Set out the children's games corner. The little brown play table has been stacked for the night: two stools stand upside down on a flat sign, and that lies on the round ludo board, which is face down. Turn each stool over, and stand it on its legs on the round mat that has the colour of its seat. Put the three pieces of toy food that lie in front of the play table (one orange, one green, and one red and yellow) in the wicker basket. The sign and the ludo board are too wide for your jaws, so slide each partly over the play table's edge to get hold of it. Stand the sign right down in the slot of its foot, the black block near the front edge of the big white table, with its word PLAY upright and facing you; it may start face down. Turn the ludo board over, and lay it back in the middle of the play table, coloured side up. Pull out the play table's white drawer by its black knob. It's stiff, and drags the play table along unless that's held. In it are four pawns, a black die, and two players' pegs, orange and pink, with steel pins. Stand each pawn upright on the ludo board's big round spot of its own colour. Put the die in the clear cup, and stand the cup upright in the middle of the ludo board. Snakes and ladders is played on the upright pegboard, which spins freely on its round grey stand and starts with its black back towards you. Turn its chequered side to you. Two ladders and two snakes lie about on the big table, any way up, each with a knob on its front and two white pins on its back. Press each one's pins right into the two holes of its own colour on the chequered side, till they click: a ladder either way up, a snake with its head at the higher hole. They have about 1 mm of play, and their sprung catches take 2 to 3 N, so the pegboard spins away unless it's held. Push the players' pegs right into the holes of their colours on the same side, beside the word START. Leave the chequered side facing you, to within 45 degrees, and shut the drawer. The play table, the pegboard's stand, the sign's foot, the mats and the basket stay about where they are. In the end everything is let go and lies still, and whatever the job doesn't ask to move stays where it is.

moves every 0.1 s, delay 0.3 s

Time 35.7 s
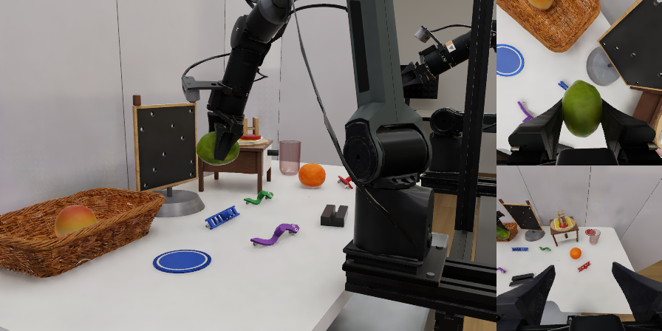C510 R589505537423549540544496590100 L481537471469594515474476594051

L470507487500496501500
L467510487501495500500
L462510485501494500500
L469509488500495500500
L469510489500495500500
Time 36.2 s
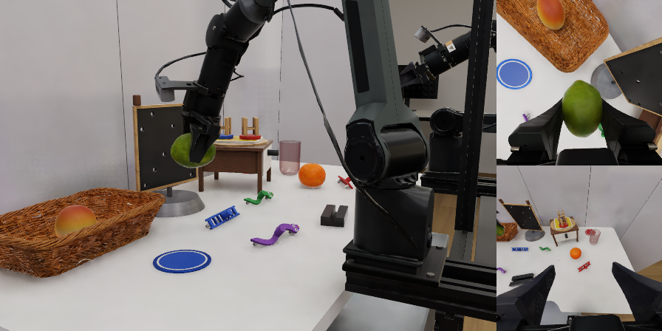C510 R589505537423549540544496590100 L470538464467594513468476592051

L466512488500495500500
L461514486500495500500
L469512488500496500500
L469515491500496500500
L466518492501495500500
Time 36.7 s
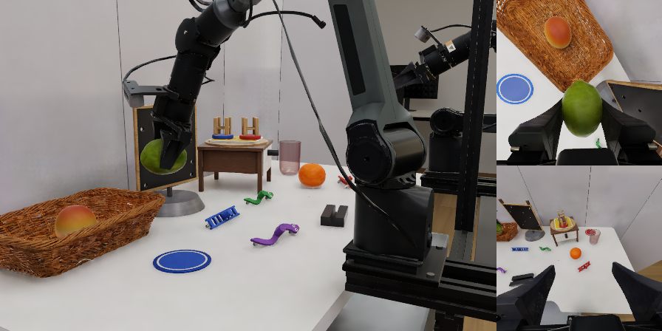C510 R589505537423549540544496590100 L458540459467594511461476589051

L462521492501494500500
L461526492501494500500
L464527493500495500500
L474524497500497500500
L482524500
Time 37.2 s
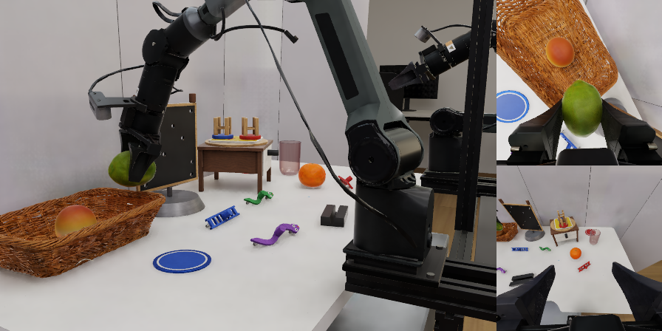C510 R589505537423549540544496590100 L442545453466594508454476585051

L487524501501499501500
L490522502
L493521502
L495519501
L497517500
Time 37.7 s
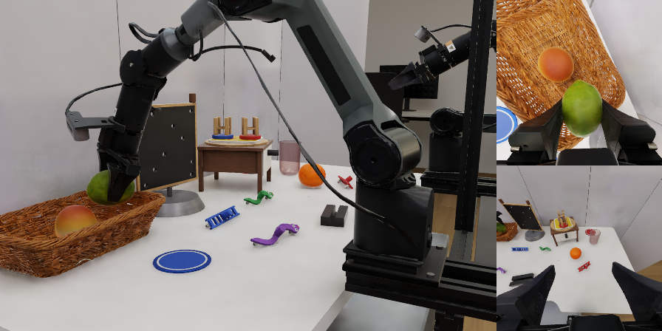C510 R589505537423549540544496590100 L434554452466594507451476584051

L498516499
L498516498
L499517497
L499518497
L499515497
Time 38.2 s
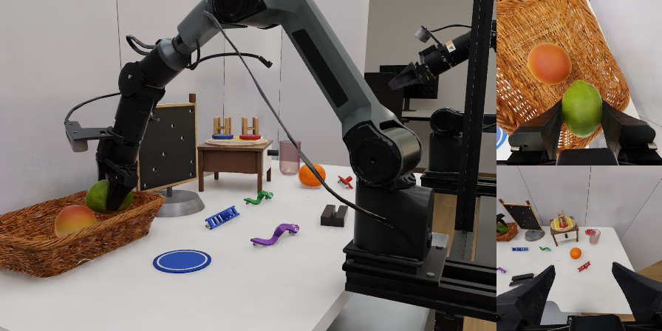C510 R589505537423549540544496590100 L433558453465594508451475583051

L499512497
L499510497
L499509497499499500514
L500509497499499500512
L500508497499499500506
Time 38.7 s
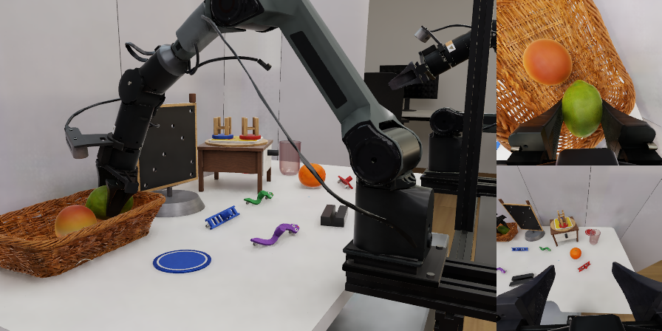C510 R589505537423549540544496590100 L433560453466594508451475583051

L500505498
L500503499
hold
hold
hold
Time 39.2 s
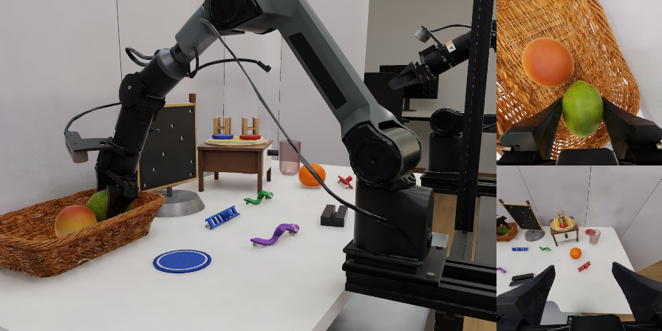C510 R589505537423549540544496590100 L433562453465593507450475583062

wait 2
L505488499
L510475497
L516465500500502500500
L519458503500503501500
L528460514500508502500
L536464524500512503500
L539471531499515504500
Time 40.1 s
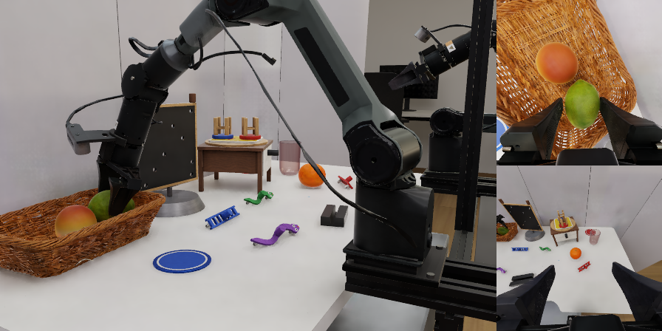C510 R589505537423549540544496590100 L435557451465593506450476583062

L538477532499516505500
L536479531499517505500
L524484522500512504500
L523484523500512505500
L526483526500513506500
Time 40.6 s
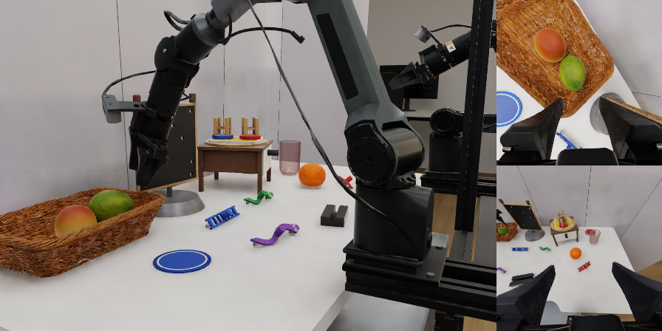C510 R589505537423549540544496590100 L448546460463592511464475590062

L532481531500516506500
L524483525501512505500
L524484525501512505528
L527484526501514506528
L533483531500516506515
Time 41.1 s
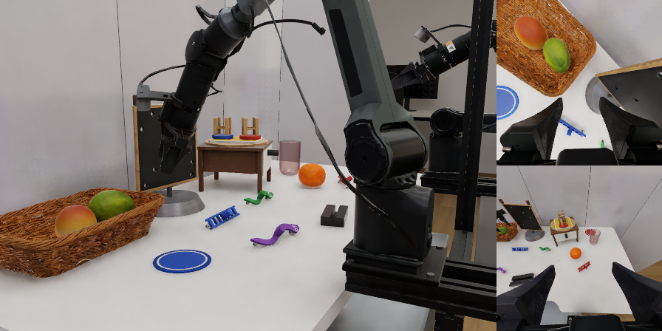C510 R589505537423549540544496590100 L458542468461591515479475595062

L525486524501512505500
L525486524501513505500
L527487526501514506500
L533486531500516506500
L525487524501512505500
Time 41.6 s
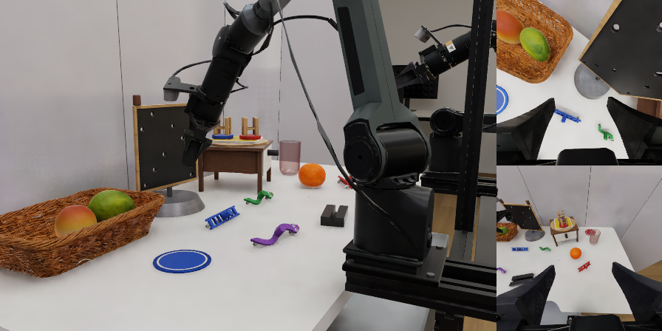C510 R589505537423549540544496590100 L468539478459589522497475597089

L526488524501512505500
L527487527501514506500
L533487532501516506500
L536488535502517507500
L536490536502518507500
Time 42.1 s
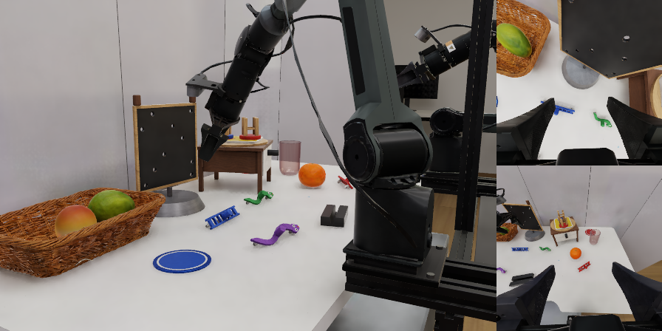C510 R589505537423549540544496590100 L479537486458587528515476596089

L536493536501518507500
L536496536500517506500
L536498536500517506500
L537499535500517506500
L526498525501513505500
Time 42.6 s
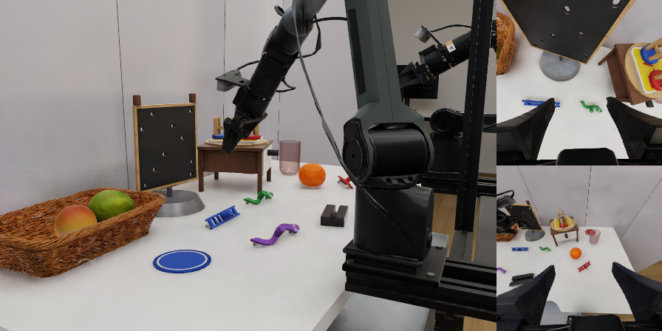C510 R589505537423549540544496590100 L492536499459583537537478590089

L526499525501513505500
L528500528501514505500
L534502533501516506500
L527500525501512504500
L528501525501513505500
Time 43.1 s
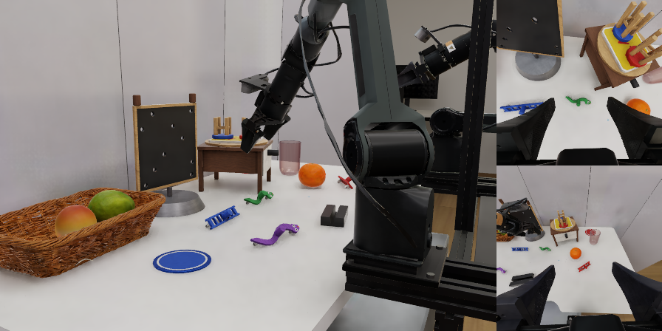C510 R589505537423549540544496590100 L504538509462581543554482582089

L529502527501514505500
L535504532501516506500
L528501525501513504500
L528502525501513504500
L530504528501513505500
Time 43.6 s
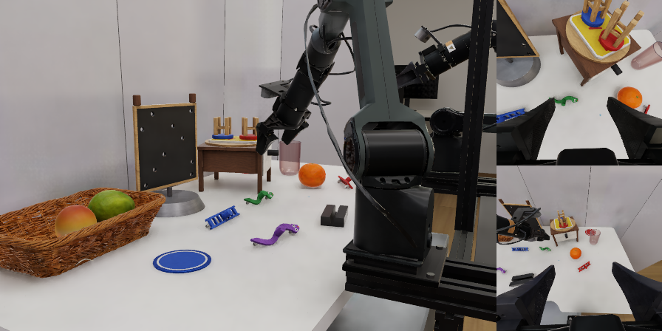C510 R589505537423549540544496590100 L514541518465580549568486572089

L535506532501515505500
L530504525501512504500
L530504524501513505500
L531505526501513505500
L534506529501515505500
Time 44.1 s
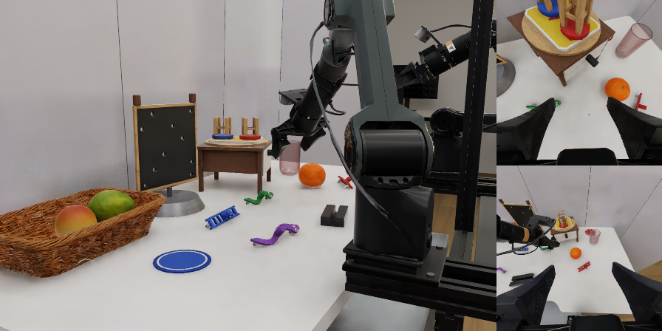C510 R589505537423549540544496590100 L525546528469578554580491559090

L529504524501513504500
L527503520501511503500
L524502518501509502500
L523501517501508501500
L522501515501508501500
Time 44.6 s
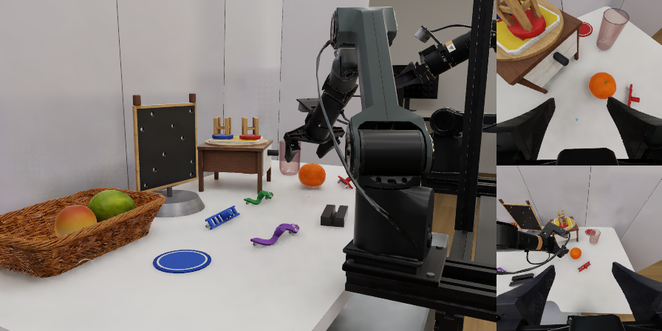C510 R589505537423549540544496590100 L534550537473577558590497544090

L519500512501506501500
L516499509501505501500
L515498508501504500500
L514498508501504500500
L514498508501504500500
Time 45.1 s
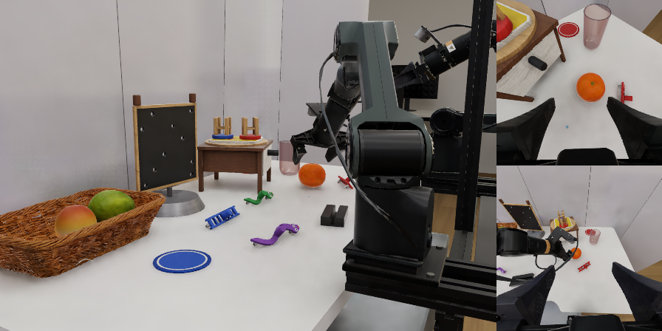C510 R589505537423549540544496590100 L540553542477576561593500536090

L514498508500504500500
L513497506500503500500
L511496503
L509495501
L507495501
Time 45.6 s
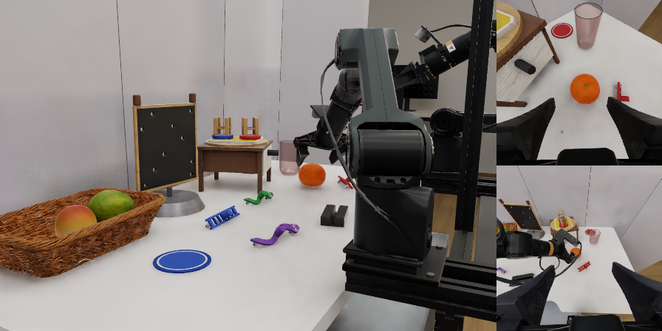C510 R589505537423549540544496590100 L543555545479576562595501532090

L507495501
L507495501
L506496501
L504497501
L502498501
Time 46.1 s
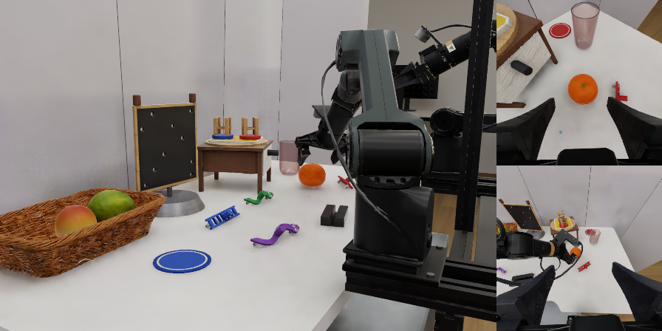C510 R589505537423549540544496590100 L544554545479576562595501531090

hold
hold
hold
hold
L497507507
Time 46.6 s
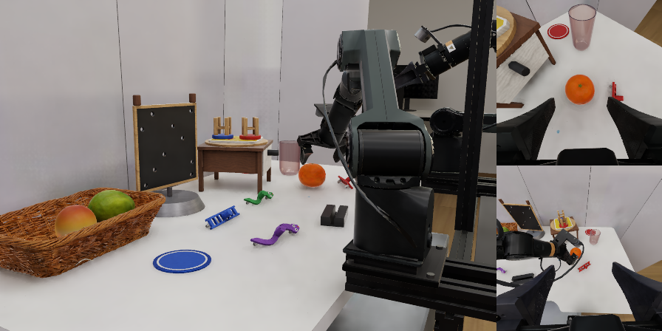C510 R589505537423549540544496590100 L545554546480576562595500531090

L494515515500501500500
L491521518
L489525518
L487522516
L486519514
L488515511
L490512509500500500500
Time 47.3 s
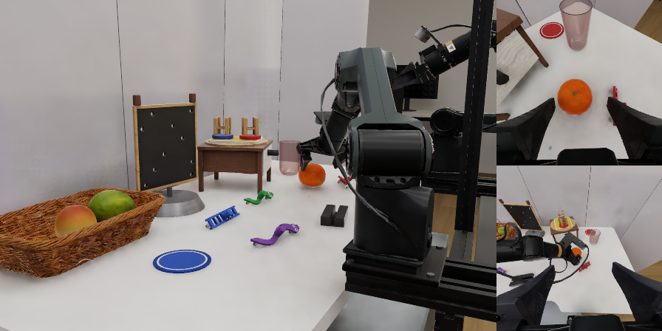C510 R589505537423549540544496590100 L546559551481575563596500528090

L492508505
L493504503
L493502501
L493500500
L493500500500498500495
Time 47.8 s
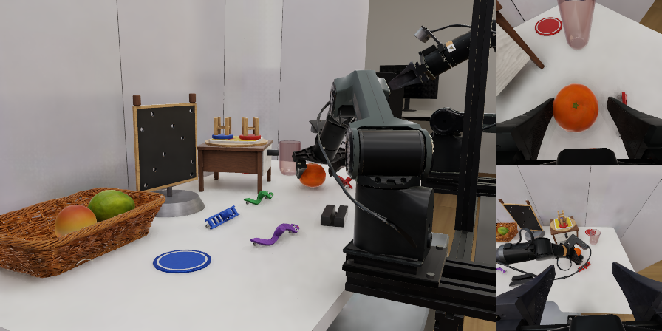C510 R589505537423549540544496590100 L544565556482576563596500528090

L493501500500498500495
L494501500500499500492
L496501500500499500492
L498501500500499500492
L500501500500500500492
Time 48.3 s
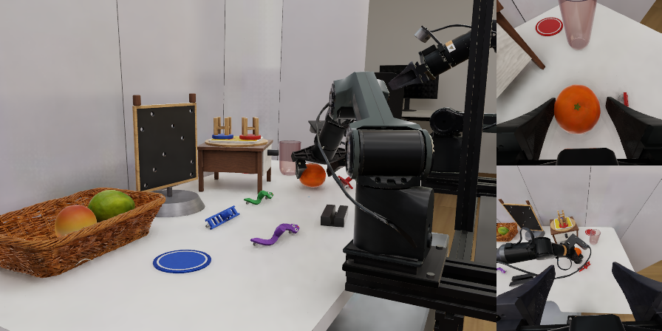C510 R589505537423549540544496590100 L543565556481576563596500528084

L501500500500500500492
L501499500500500500492
L501499500500500500492
L501500500500500500492
L501500500500500500492
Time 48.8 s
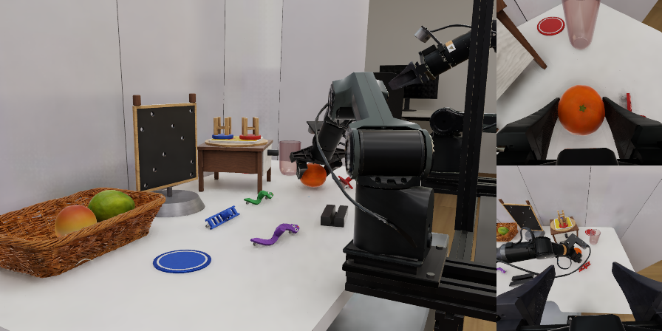C510 R589505537423549540544496590100 L542566556481576562596500529070

L500500500501500500492
L500499500501500500492
L500500500500500500495
L500500500500500501495
L500489500500500501506
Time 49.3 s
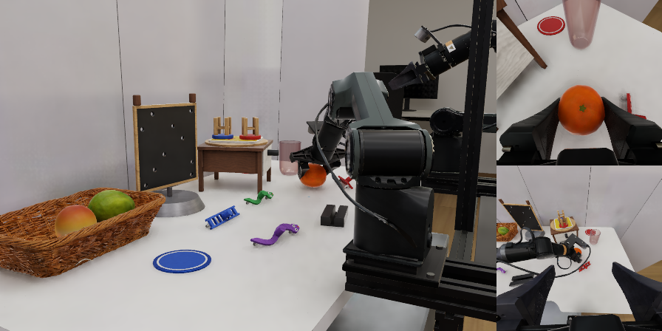C510 R589505537423549540544496590100 L542566556481576562596500529062

L500479499
L499471499
L499463500
L500468502
L501477502
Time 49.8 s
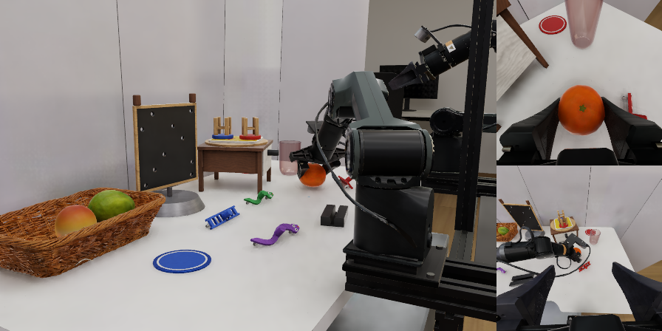C510 R589505537423549540544496590100 L541565555480577561595501530062

L502487502
L501491501
L501491502
L502492502
L502492501
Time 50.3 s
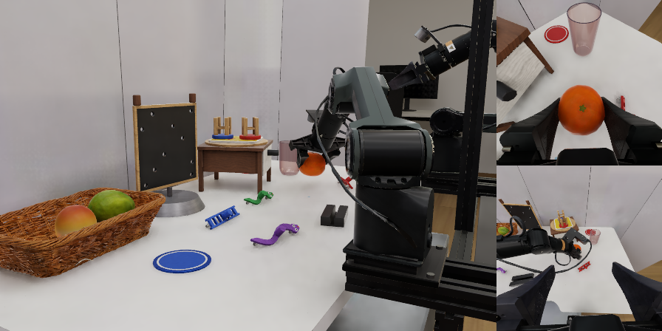C510 R589505537423549540544496590100 L541558555479576561595502530062

L501496501
L500498500
hold
hold
hold
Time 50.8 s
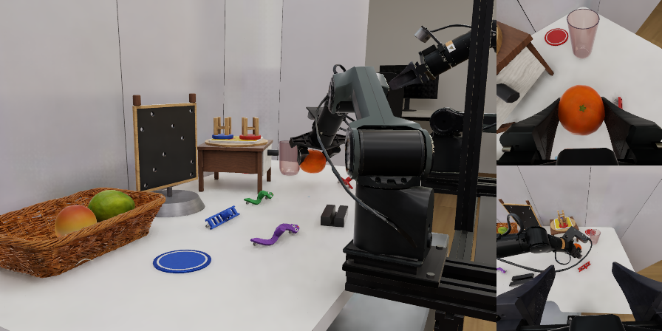C510 R589505537423549540544496590100 L541556556480576562595501530062

hold
hold
hold
hold
hold
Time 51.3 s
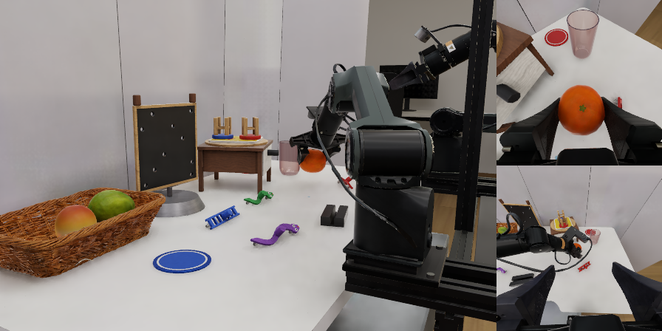C510 R589505537423549540544496590100 L541556556480576562595501530062

hold
L490485489500496500500
L480471478500491499500
L474466473501488499500
L469466473503486500500
L468473474502486501500
L468482472501486501500
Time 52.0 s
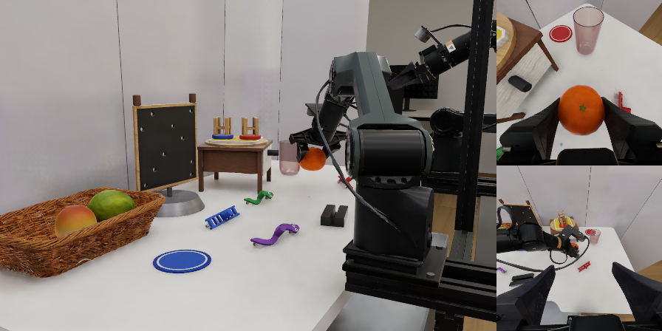C510 R589505537423549540544496590100 L540554552479578559595501532062

L468486471501486500500
L468487470501486500500
L476490480501489501500
L475491479501489501500
L473491475500488501500
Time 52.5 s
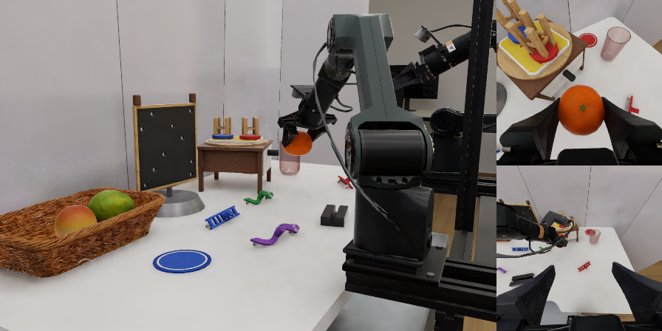C510 R589505537423549540544496590100 L528541539467577555586500551062

L469492469499486501500
L473493476499488501500
L472494474499488501500
L471495471499487501500
L467495466499485501500
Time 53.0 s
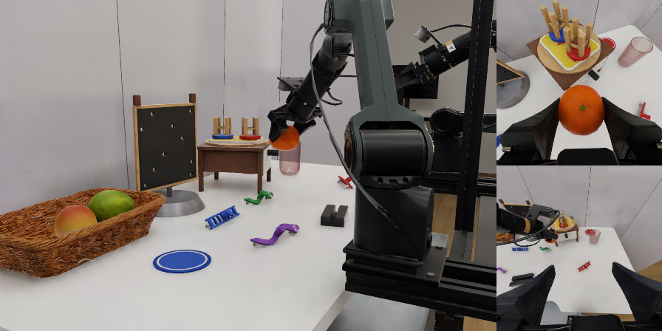C510 R589505537423549540544496590100 L518537529459576550577499564062

L473496473499487501500
L472496473499487501500
L470496470499487501500
L467496466498485501500
L472496473498488502500
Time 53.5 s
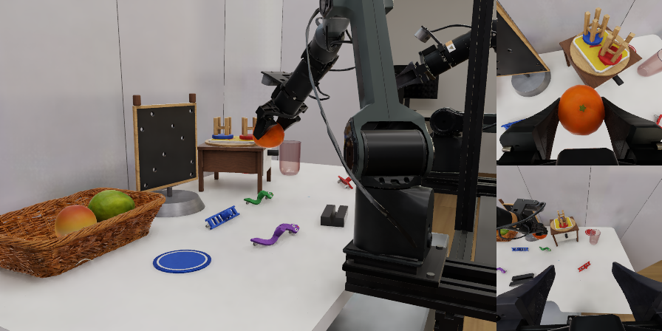C510 R589505537423549540544496590100 L509534520452576544567499575062

L472497472498487502500
L471498469499486502500
L468498465499485501500
L473498472499488501500
L472498471498487501500
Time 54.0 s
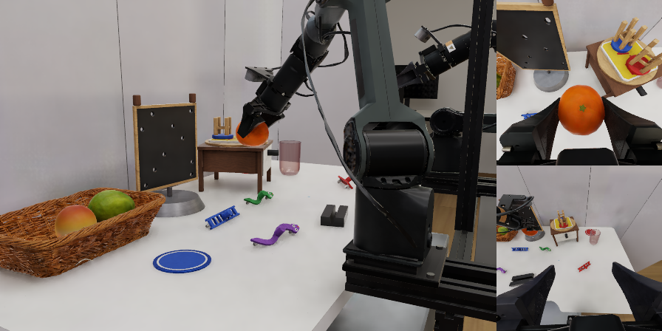C510 R589505537423549540544496590100 L498531509446576535553499585062

L471498469498486502500
L468499464498484502500
L473499470498487502500
L472500470498487501500
L471500468498487501500
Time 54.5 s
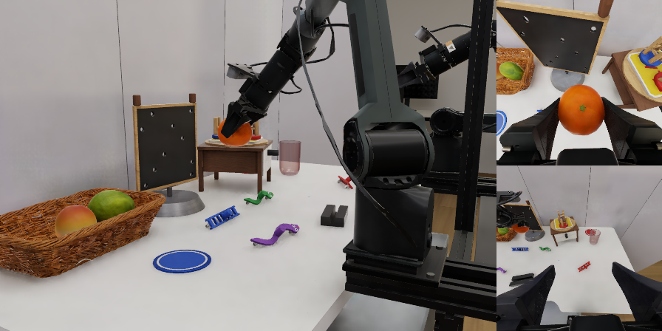C510 R589505537423549540544496590100 L488530498441577526538498593062

L468500464498485501500
L474500470498487501500
L474501469498487502500
L472501467498486502500
L469502463498485501500
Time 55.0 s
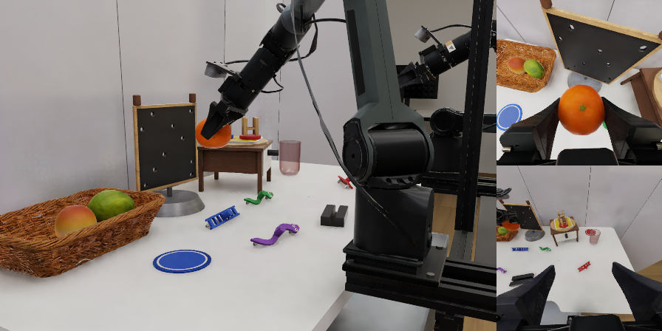C510 R589505537423549540544496590100 L477529486438577515521498598062

L475501470497488501500
L475502469497487501500
L473503467497486501500
L470503464498485501500
L475503469498487501500
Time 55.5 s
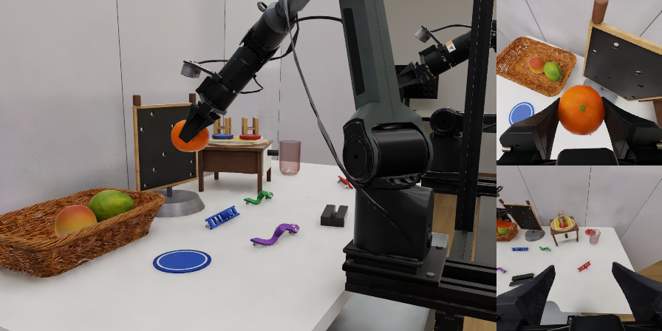C510 R589505537423549540544496590100 L467530476436577505506498600062

L475505469497487501500
L473506467497486501500
L470507464497485501500
L475507470497488501500
L474508470497487501500
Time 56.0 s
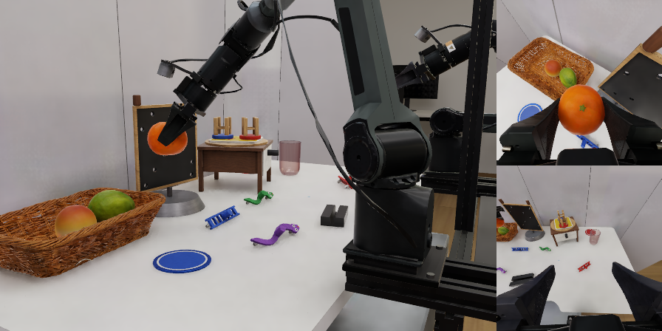C510 R589505537423549540544496590100 L457530464436577494488497599062

L473509469497486500500
L470510465497485500500
L476508471497488500500
L476510471497487500500
L474511468497486500500
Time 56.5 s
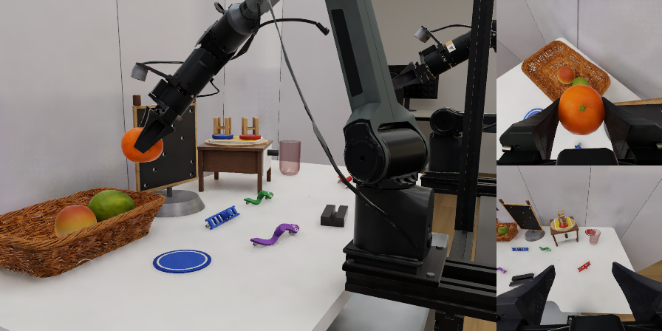C510 R589505537423549540544496590100 L447531453438577484471497596062

L471513465497485500500
L478511471497488500500
L478512470497487500500
L476514469497486500500
L472515466497485499500
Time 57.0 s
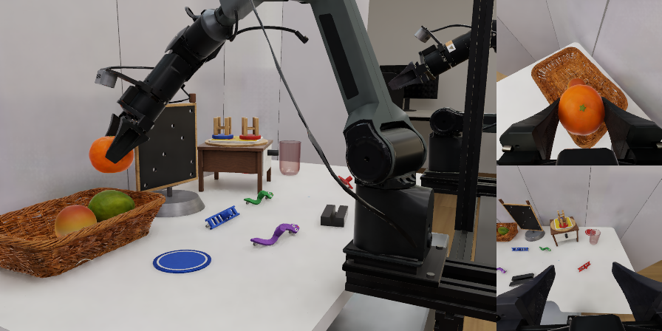C510 R589505537423549540544496590100 L436534442442577473455497589062

L479513471497488499500
L480516471497488499500
L479521470497487499500
L476525469498486499500
L478531468498486499500
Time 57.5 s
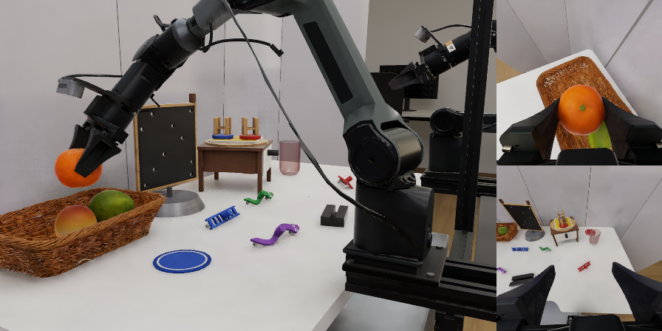C510 R589505537423549540544496590100 L427538432446576465443497582062

L480533470498487499500
L486528477498490499500
L491527484498493499500
L495524489497495499500
L496522492498497500500
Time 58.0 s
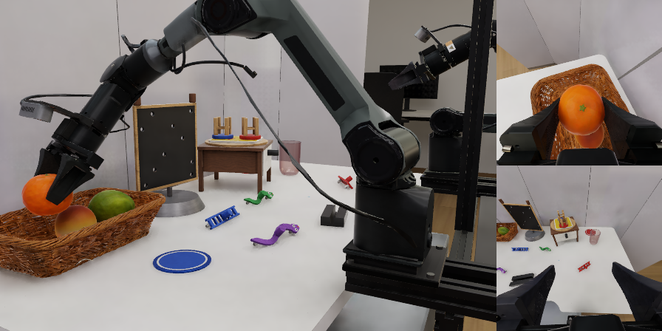C510 R589505537423549540544496590100 L417548421453577456430498571062

L496520494498498500500
L497518495
L498516496
L499514495497499500500
L499514495497499500500
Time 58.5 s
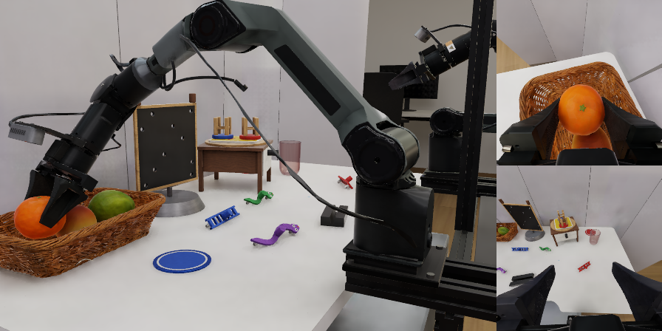C510 R589505537423549540544496590100 L416556419456577454427498568062

L499515495
L500516495
L501514495
L501511495
L501509495497499499500
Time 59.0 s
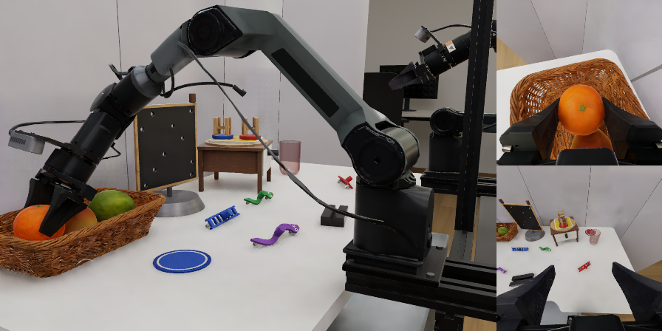C510 R589505537423549540544496590100 L415559419455577454426497568062

L501508495497499499514
L501508495497499499512
L501507495497499499506
L501505496
L501503497
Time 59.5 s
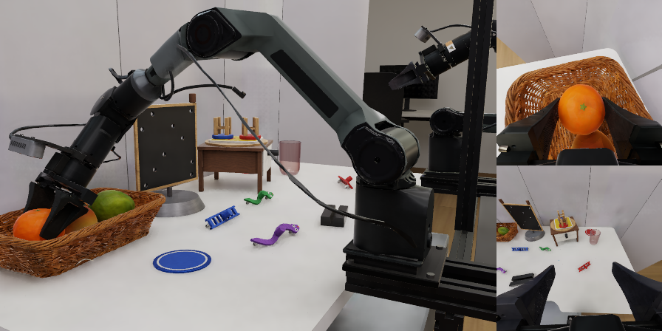C510 R589505537423549540544496590100 L415560419455577454426497568071

L501501497
L501500498
hold
hold
hold
